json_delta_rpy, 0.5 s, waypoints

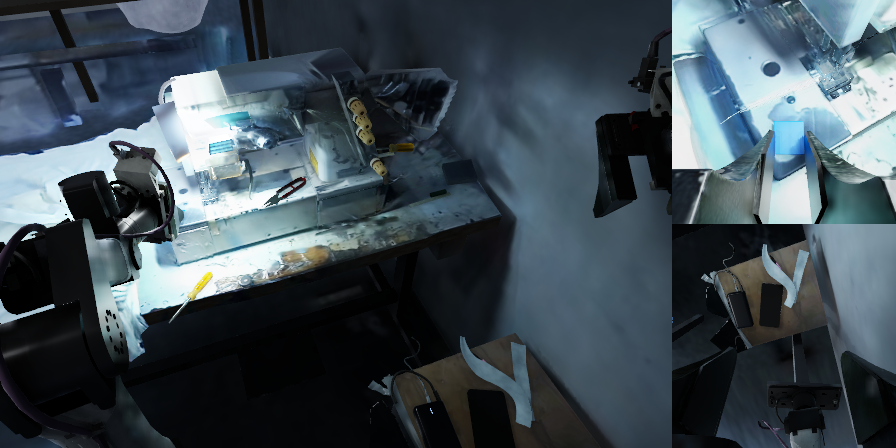R 284 -252 306, 49 0 -87, 2 -100 2, 87. L 451 418 131, 94 -15 -30, -16 -99 0, 24. Camera -105 122 664, 70 0 -71, 0 -100 0

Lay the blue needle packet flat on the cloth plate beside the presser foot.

{"right": {"position": {"x": -0.1, "y": 0.0, "z": 0.1}}, "left": {"position": {"x": -7.7, "y": 0.6, "z": 6.0}, "rotation": {"roll": -0.2, "pitch": 0.5, "yaw": 0.0}, "grip": 0.51}}
